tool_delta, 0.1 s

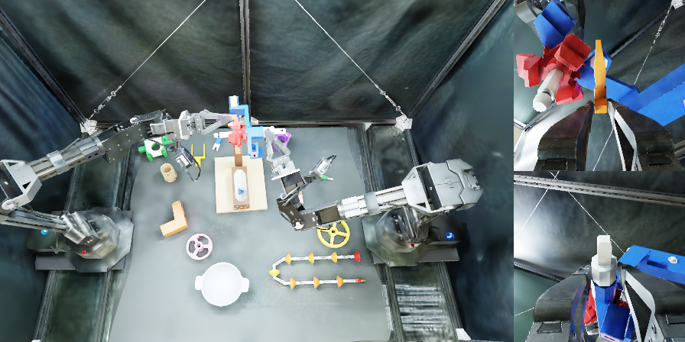R 38 658 407, -33 -37 87, -4 92 38, 24. L -61 667 456, 100 -1 9, -5 76 65, 12. Camera 1043, 1 90 43, 100 -2 0

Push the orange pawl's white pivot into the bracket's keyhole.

R500500500500500500494 L499500507500500500488
